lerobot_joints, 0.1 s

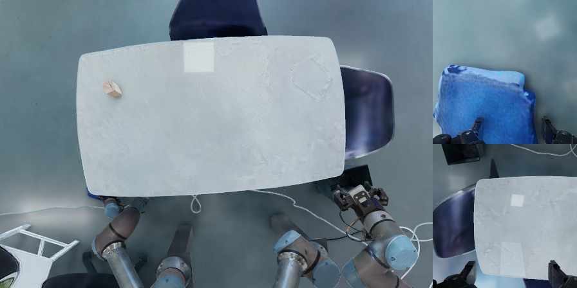R joints 45 -127 111 -94 -70 -42, 368 -360 1163, 48 0 -88, -2 100 -1, 87. L joints 131 43 42 -197 -83 -108, 290 784 26, 18 34 -92, -45 -81 -39, 73. Camera 546 82 2284, 0 -2 -100, -10 -99 2
{"right_j1.pos": 44.9, "right_j2.pos": -127.5, "right_j3.pos": 111.1, "right_j4.pos": -93.9, "right_j5.pos": -70.4, "right_j6.pos": -42.0, "right_grip.pos": 100, "left_j1.pos": 131.1, "left_j2.pos": 42.8, "left_j3.pos": 42.3, "left_j4.pos": -196.7, "left_j5.pos": -82.8, "left_j6.pos": -107.9, "left_grip.pos": 83}

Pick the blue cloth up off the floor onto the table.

{"right_j1.pos": 44.9, "right_j2.pos": -127.5, "right_j3.pos": 111.1, "right_j4.pos": -93.9, "right_j5.pos": -70.4, "right_j6.pos": -42.0, "right_grip.pos": 100, "left_j1.pos": 131.0, "left_j2.pos": 42.9, "left_j3.pos": 42.3, "left_j4.pos": -196.8, "left_j5.pos": -82.7, "left_j6.pos": -107.9, "left_grip.pos": 36}
